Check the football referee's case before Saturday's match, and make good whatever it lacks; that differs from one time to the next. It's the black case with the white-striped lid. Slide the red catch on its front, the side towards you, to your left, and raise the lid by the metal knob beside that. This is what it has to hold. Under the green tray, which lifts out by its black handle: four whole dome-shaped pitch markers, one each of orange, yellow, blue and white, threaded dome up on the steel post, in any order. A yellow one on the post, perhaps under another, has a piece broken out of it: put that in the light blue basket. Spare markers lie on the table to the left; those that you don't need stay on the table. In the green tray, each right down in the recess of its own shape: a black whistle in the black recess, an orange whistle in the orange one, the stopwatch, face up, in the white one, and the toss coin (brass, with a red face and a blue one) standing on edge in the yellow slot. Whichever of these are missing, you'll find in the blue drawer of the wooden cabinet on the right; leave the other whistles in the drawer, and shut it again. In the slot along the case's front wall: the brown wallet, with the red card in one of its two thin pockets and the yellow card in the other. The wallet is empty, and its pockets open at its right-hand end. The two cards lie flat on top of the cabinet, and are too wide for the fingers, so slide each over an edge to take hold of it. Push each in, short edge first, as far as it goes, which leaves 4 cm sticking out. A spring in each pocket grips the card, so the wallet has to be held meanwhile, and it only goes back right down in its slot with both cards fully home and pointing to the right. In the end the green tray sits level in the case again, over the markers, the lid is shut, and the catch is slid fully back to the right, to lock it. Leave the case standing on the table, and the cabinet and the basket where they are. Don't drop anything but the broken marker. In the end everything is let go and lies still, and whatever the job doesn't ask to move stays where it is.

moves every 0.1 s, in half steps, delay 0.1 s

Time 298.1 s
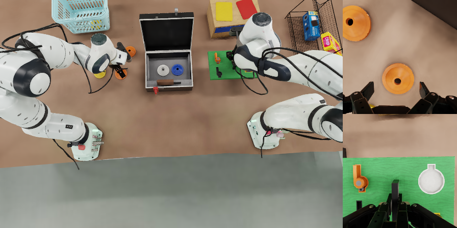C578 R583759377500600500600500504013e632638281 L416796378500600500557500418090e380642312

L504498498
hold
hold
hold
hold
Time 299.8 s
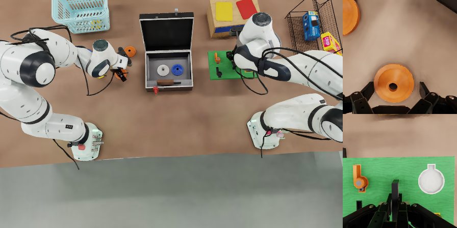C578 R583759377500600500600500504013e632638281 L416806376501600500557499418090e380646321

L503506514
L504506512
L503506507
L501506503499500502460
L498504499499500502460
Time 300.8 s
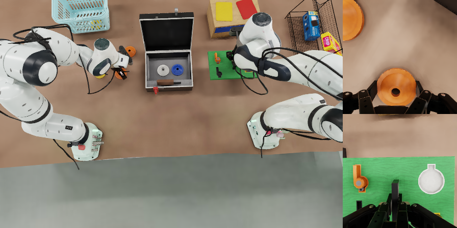C578 R583759377500600500600500504013e632638281 L417806379501600501557500418076e381647322

L496498491
L496498491
L496498491
L496498491
L496476491
L496454491
L499414495
L497376501
L506358506
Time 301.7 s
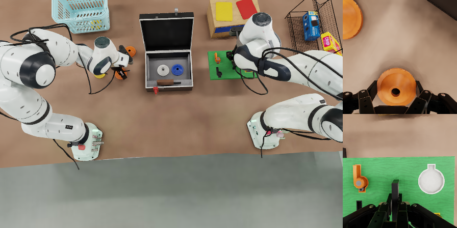C578 R583759377500600500600500504013e632638281 L418802377500600498559498419076e380645318

L515352507506504501490
L534374509506504501490
L552398511504504500490
L571426515
L584446516
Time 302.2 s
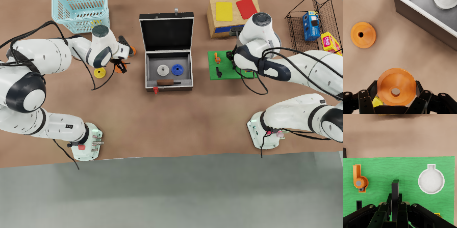C578 R583759377500600500600500504013e632638281 L423780379499600500557500418076e380638301

L595460518
L599468518
L602478520
L602484520
L601490522
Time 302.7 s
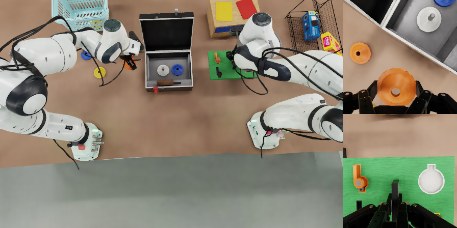C578 R583759377500600500600500504013e632638281 L439773380500600500557500418076e382638301

L604494521
L605500520
L606502518
L606504518
L607506516
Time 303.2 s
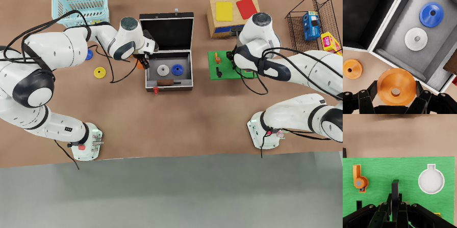C578 R583759377500600500600500504013e632638281 L457772380500600500557500418076e386642309

L607506516
L607508516
L604520517
L602530518
L578556517
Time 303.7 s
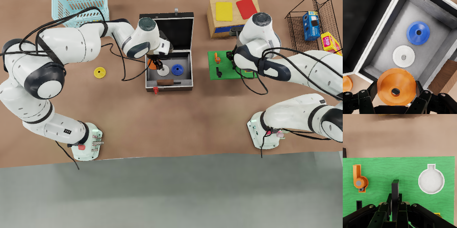C578 R583759377500600500600500504013e632638281 L475773380500600500557500418076e392647317

L556572520
L534566521
L522562525
L519554526505498496490
L518546525505500496490
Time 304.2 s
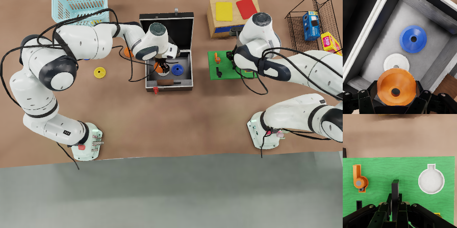C578 R583759377500600500600500504013e632638281 L481784380498600497557499418076e398654326

L520540521506500494490
L518534520506500494490
L518528520508500495490
L516524519507500497490
L516522519507500497490
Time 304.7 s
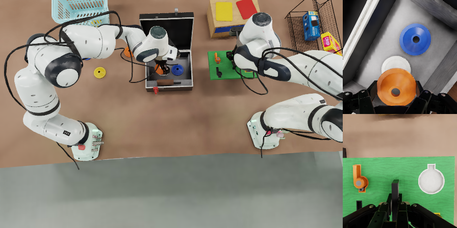C578 R583759377500600500600500504013e632638281 L482790380498600497557498418076e399657329

L516522519507500497490
L516522519508498495490
L515518521508498495490
L515512518506500494490
L515506518505500496490
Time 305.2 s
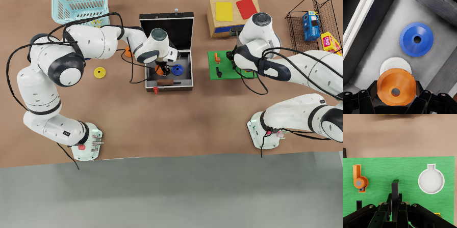C578 R583759377500600500600500504013e632638281 L482794380498600497557499418076e401658330

L515504518505500496490
L514502520505500496490
L513502517507500497490
L511504516505500496490
L508504510
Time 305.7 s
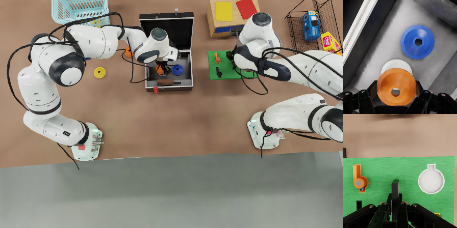C578 R583759377500600500600500504013e632638281 L483794382499600499557499418076e401659331

L504502505
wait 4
L500502500
L503504502
L503508502
L505512503
L503516502
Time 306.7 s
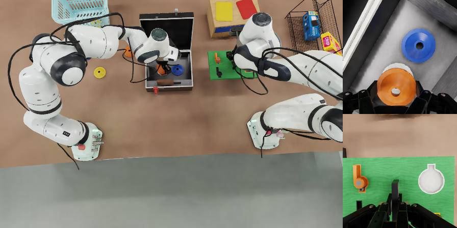C578 R583759377500600500600500504013e632638281 L484795383500600500557500418076e402660331

L503518502
L502522501
L500522500
L500522500
L500522500
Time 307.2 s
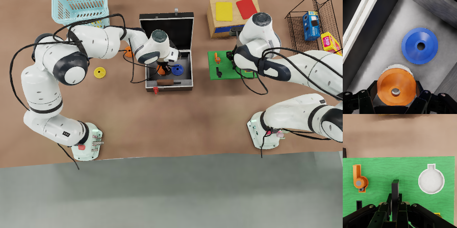C578 R583759377500600500600500504013e632638281 L484798383500600500557500418076e403661332

L500518500
L499518497
L499520497
L499516497
L499512497
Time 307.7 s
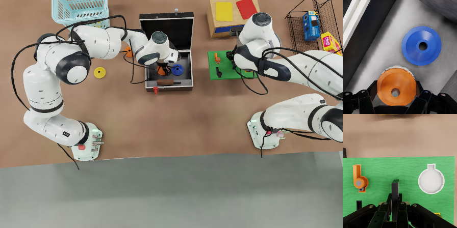C578 R583759377500600500600500504013e632638281 L484801383500600500557500418076e403663333

L499508497
L499504497
hold
hold
hold
L498502499499500502514
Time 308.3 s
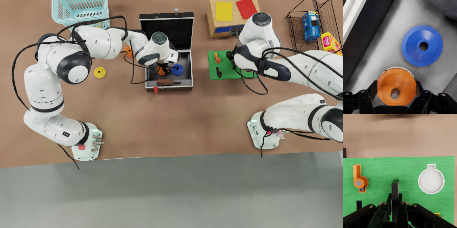C578 R583759377500600500600500504013e632638281 L484802383500600500557500418076e404664334

L498502499499500502514
L498502499499500502514
L498500499500500500509
hold
L498496503
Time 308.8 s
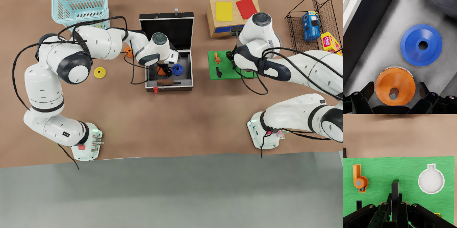C578 R583759377500600500600500504013e632638281 L484803383500600500557499418090e404663334

L498496503
L499496502
L499496502
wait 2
L496476500
L494456499
L489418498
L484386492
L475366487
L465358481
L444380477495504501500
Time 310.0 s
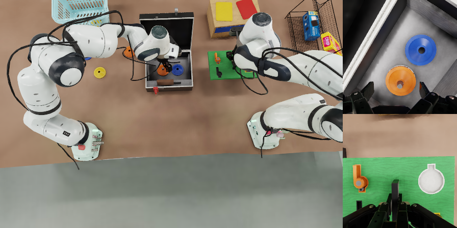C578 R583759377500600500600500504013e632638281 L485788386500600502559502419090e400658329

L425406473495504501500
L406442470495506501500
L394468470493506500500
L388486472493506500500
L388494472494504499500
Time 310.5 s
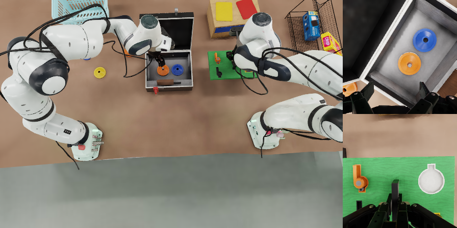C578 R583759377500600500600500504013e632638281 L473773386499600502559502419090e392648319

L392496474495504497500
L396494474498504496500
L395494476498506496500
L397496477499506495500
L396498479500504496500
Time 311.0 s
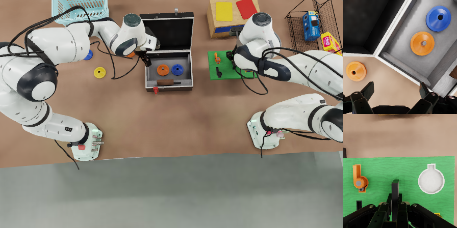C578 R583759377500600500600500504013e632638281 L454773385498600500559501419090e386643312

L396500479500504496500
L394502478
L394504478500504496500
L396506479500504496500
L396508479500504496500
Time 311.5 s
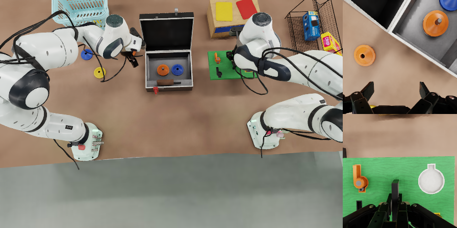C578 R583759377500600500600500504013e632638281 L436773384498600499559501419090e382639304

L399510478500504496500
L399510478502504497500
L400510476502504497500
L400510476502504497500
L401510477500504496500
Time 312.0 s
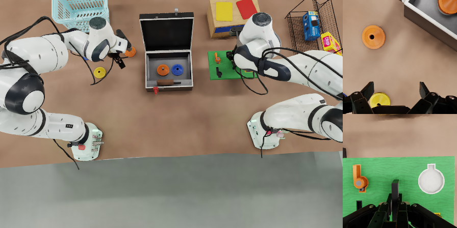C578 R583759377500600500600500504013e632638281 L418776383498600499559501419090e379637299

L400510479501504494500
L402510480501504494500
L402512480503504495500
L403514478
L404514477
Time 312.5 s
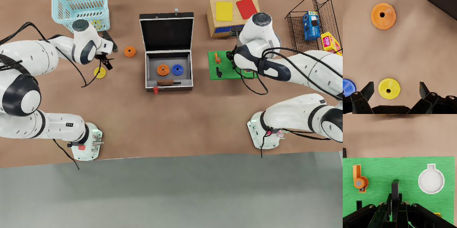C578 R583759377500600500600500504013e632638281 L400778382499600499559500419090e376636295

L410526478
L416534479
L443530482
L463540484
L481548489
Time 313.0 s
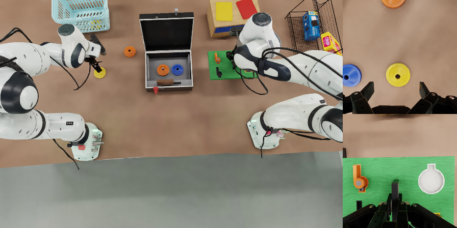C578 R583759377500600500600500504013e632638281 L385782380499600500559501419090e374636295

L489554491
L488554493
L488542493
L487536494
L489530495
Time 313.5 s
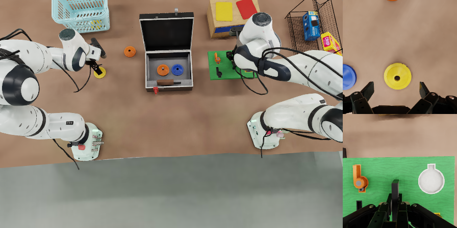C578 R583759377500600500600500504013e632638281 L384789380500600500559500419090e373637301

L490528496
L491528495
L491528495
L491530495
L493524496
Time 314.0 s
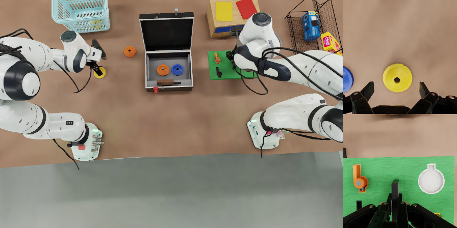C578 R583759377500600500600500504013e632638281 L384793380500600500558500418090e373638304

L493518496
L493512496
L492508498
L492508498
L495506497
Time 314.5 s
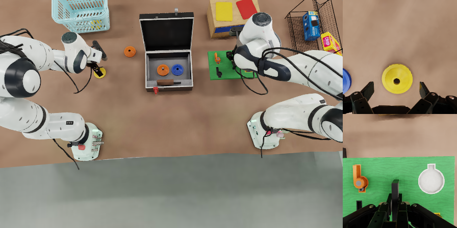C578 R583759377500600500600500504013e632638281 L383795379500600500557500418090e372639307

L498506496
L500504496
L502502497
L502500497
hold
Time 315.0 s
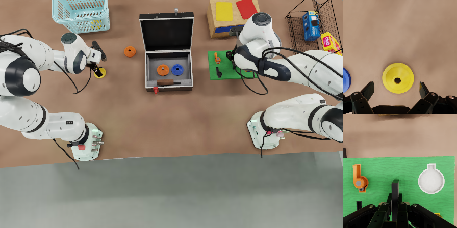C578 R583759377500600500600500504013e632638281 L383796379500600500557500418090e372639307

hold
hold
hold
hold
L500516500
L498534499
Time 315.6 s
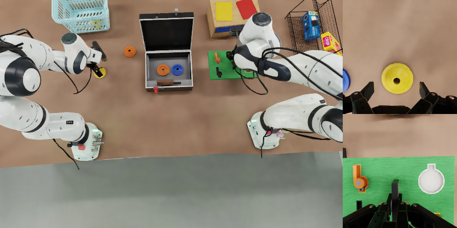C578 R583759377500600500600500504013e632638281 L383796379500600500557500418090e372640308

L498548499
L497556501
L496554502
L497548505
L498534508
